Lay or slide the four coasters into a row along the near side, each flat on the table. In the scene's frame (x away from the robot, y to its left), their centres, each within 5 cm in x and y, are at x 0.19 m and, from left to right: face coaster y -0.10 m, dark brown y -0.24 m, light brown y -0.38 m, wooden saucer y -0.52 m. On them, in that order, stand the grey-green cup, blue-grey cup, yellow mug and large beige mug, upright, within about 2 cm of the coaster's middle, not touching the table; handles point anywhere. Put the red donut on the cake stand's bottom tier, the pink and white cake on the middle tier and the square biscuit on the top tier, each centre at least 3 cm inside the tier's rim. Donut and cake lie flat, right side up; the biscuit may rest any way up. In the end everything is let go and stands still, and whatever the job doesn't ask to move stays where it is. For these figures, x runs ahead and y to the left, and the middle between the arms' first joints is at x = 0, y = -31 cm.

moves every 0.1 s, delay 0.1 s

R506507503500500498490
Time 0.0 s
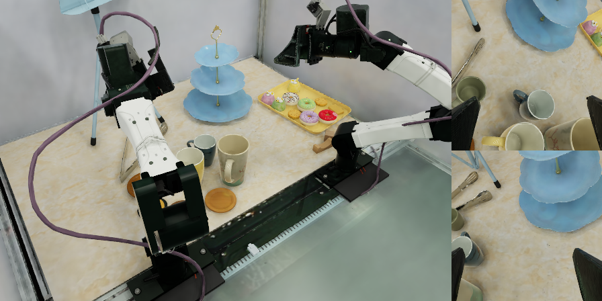C541 R546617485422520559562526574090 L459618446507529595591459505089

R513514507500499497490
R521523511500498494493
R525527509501495493500
R521528503501490492500
R517530498500485491500
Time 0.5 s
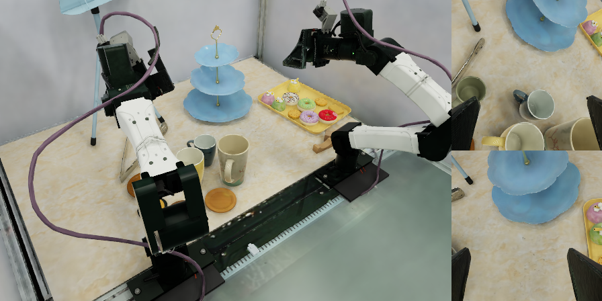C541 R555624493430526566571524566080 L459618446507529595591459505089

R514529496500483491500
R513529496500483492500
R512531498500483492500
R514533500499484492500
R516533503500485492500
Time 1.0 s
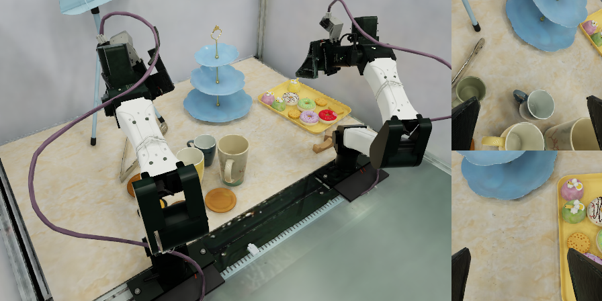C541 R566635498431535563571517568080 L459618446507529595591459505089

R517532504500486493500
R517532504501487493500
R518531505501488493500
R518530506502489493500
R519529507502490493500
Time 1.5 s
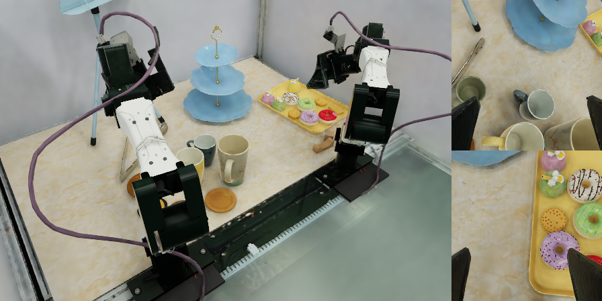C541 R577648503432546557569511572080 L459618446507529595591459505089

R519529508502491494500
R520529509503492494500
R520529510503493494500
R519527510503494494500
R513517508504495495500
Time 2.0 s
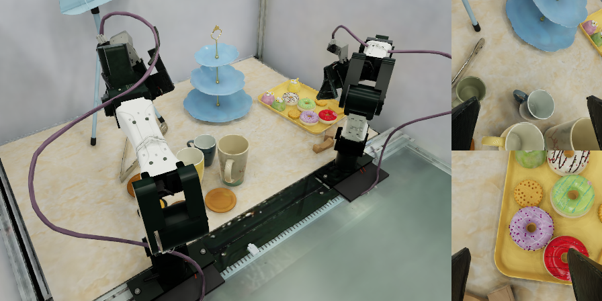C541 R587662508434554552565507575080 L459618446507529595591459505089

R512515509504496495500
R512514508504497495500
R513516508502498495500
R509512505501498497500
R507509504502498498500
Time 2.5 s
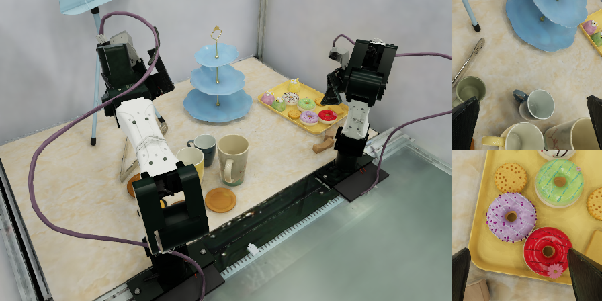C541 R591668511435557551563504577080 L459618446507529595591459505089

R506508503
R505509503501499499500
R504509502
R502506501
R501507501
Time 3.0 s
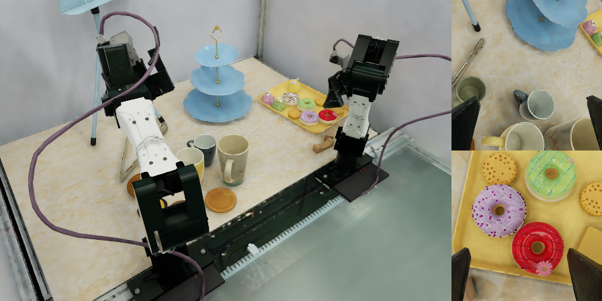C541 R594672513436558550562501578080 L459618446507529595591459505089

R500508501
R500509500
R500506500
R499503500
hold
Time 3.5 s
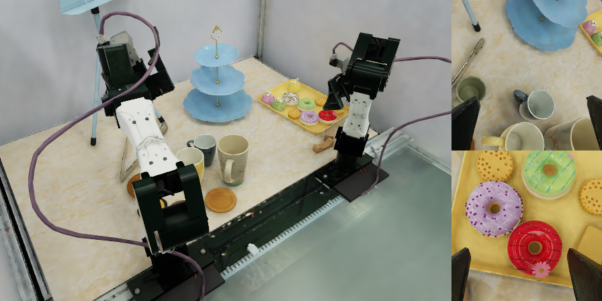C541 R595675514436558550562500579080 L459618446507529595591459505089

R498500498
R498500497
R498501497
R497500497
R498500497
R498500498
R498499498
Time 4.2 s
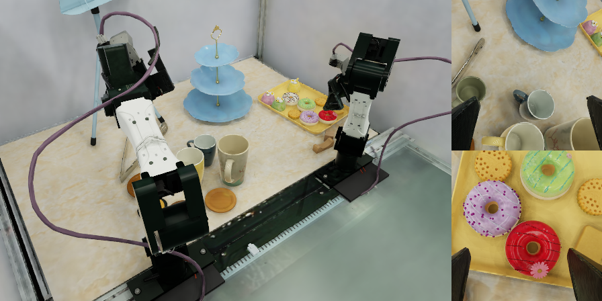C541 R595675514436558550562500579080 L459618446507529595591459505089

R498499498
R498499499
R498499500
hold
hold
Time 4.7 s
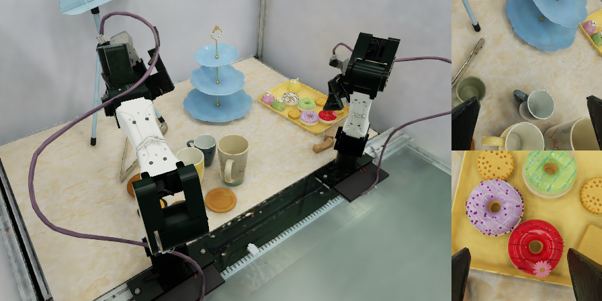C541 R595675513436558550562501579080 L459618446507529595591459505089

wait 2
R500507503
R501515506
R503524510
R505527513
R506518514504501498500
R506515514505501498500
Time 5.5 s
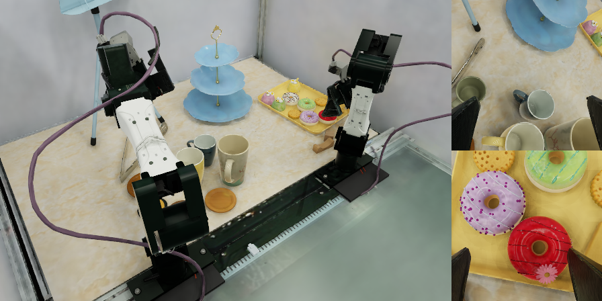C541 R595682513435558548562505578080 L459618446507529595591459505089

R506513513505501498500
R505514512504500498500
R503513509503500499500
R503510509503500498500
R503508508503500498500
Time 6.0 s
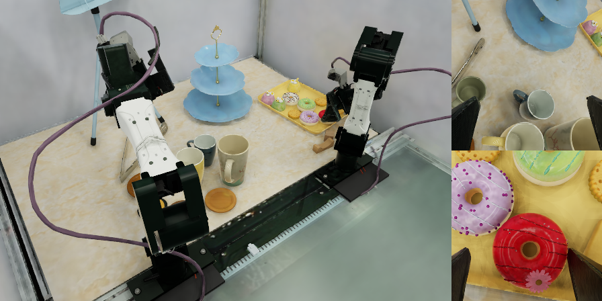C541 R596689516435558550562503578080 L459618446507529595591459505089

R502508507
R502508506
R501508506
R501507506
R501504505
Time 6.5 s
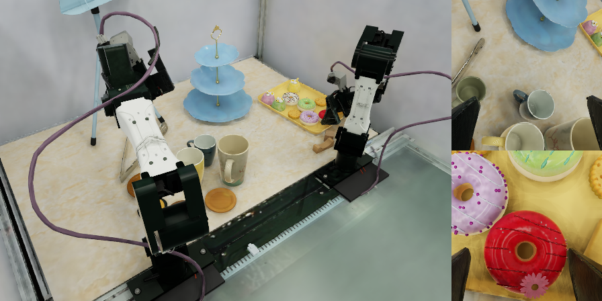C541 R596692516436558550563502578080 L459618446507529595591459505089

R501502505
R500500505
R500500504
R500500503
R499500503
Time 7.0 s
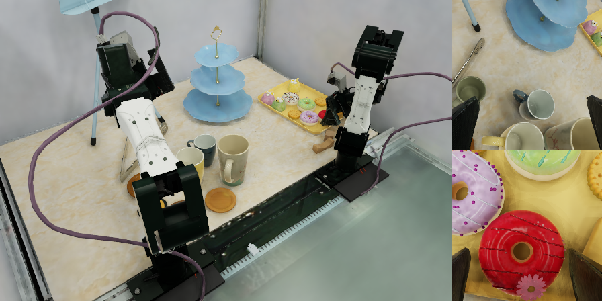C541 R597693517436558551563501578080 L459618446507529595591459505089

R500500503
hold
hold
hold
hold
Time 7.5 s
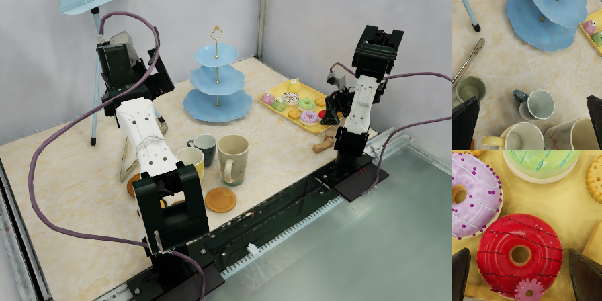C541 R596693518436558551562501578080 L459618446507529595591459505089

hold
R501500500500500500494
R501500500500500500494
R500500500500500500488
R501500500500500500488
R501500500500500500488
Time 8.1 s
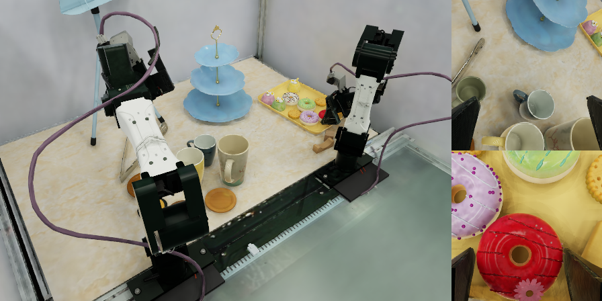C541 R596693518436558551562501578070 L459618446507529595591459505089

R501499500500500500488
R500499500500500500488
R500499500500500500488
R500499500500500500494
R501499500500500500494
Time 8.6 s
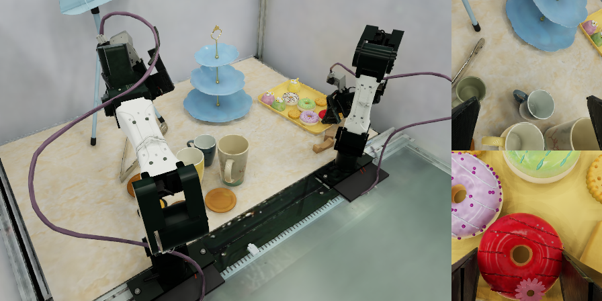C541 R596693518436558551562501578062 L459618446507529595591459505089

R506481507503500498494
R511463514506500497504
R509462511505500497500
R505469506504500498500
R499484494
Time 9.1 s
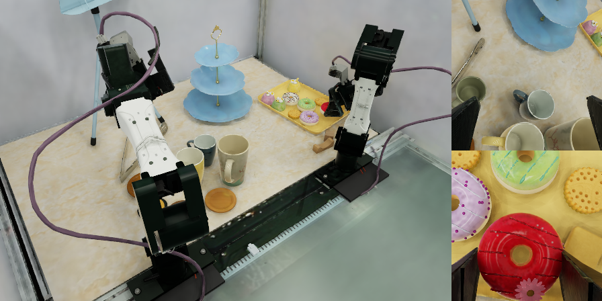C541 R598686521437557553562497578062 L459618446507529595591459505089

R496493489497500502500
R498492491498500501500
R498491492498500501500
R499491495
R501491499
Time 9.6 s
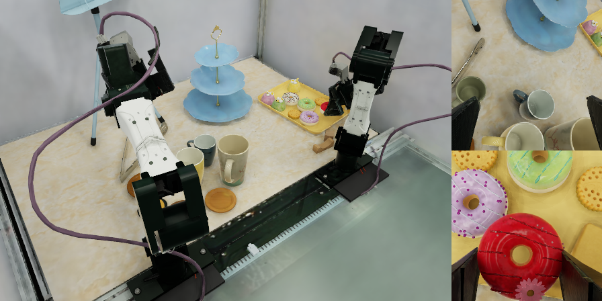C541 R596684517435558550562502578062 L459618446507529595591459505089

R503492502
R504492504503500499500
R504492505504500498500
R504491505504500498500
R503492505503500499500
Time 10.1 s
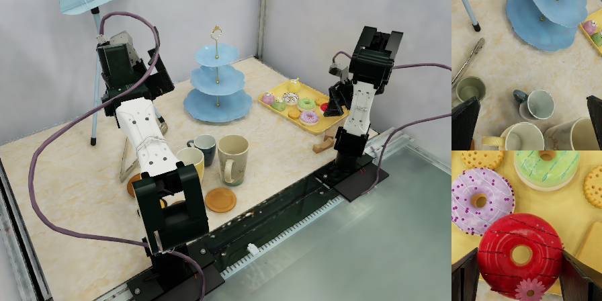C541 R596684516435558549562503578062 L459618446507529595591459505089

R502494503
R501498501
hold
hold
hold
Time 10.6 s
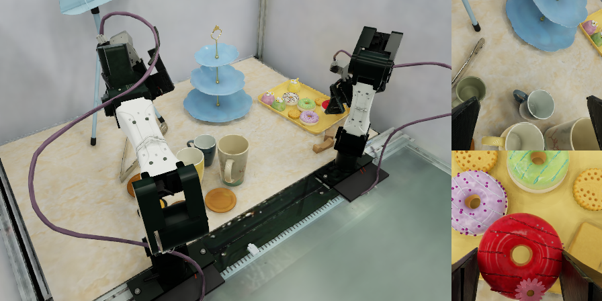C541 R597682517436558550562501578062 L459618446507529595591459505089

hold
R491495503501499501500
R483490507502499502500
R475485509503498504500
R470483511504497505500
R464489508503497506500
R459496505502498507500
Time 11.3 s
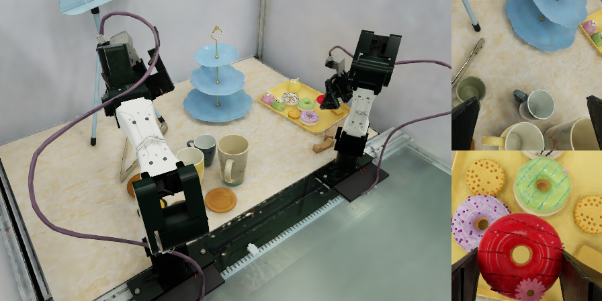C541 R591677519433555550559498580062 L459618446507529595591459505089

R455501501502498507500
R455503500502499508500
R457502504503500507500
R458502506503500506500
R459502508503501505500
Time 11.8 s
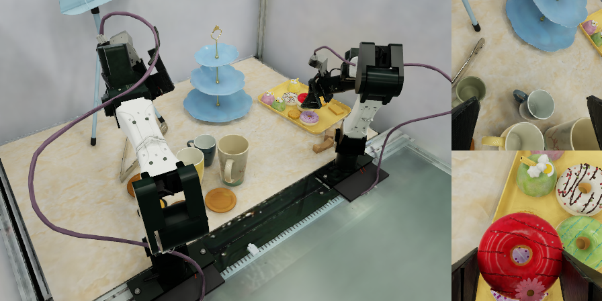C541 R573676518424547545552501586062 L459618446507529595591459505089

R461502510504502505500
R461501511505504505500
R462501512505504505500
R461502512505504505500
R462502513505505506500
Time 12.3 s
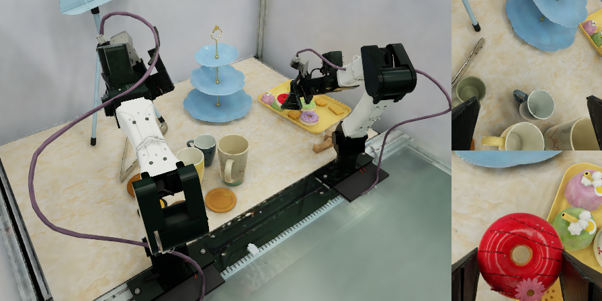C541 R555676517418540540545502590062 L459618446507529595591459505089

R461502512506505506500
R461501512506505507500
R465502514507505507500
R469504514507505507500
R471497523509506507500
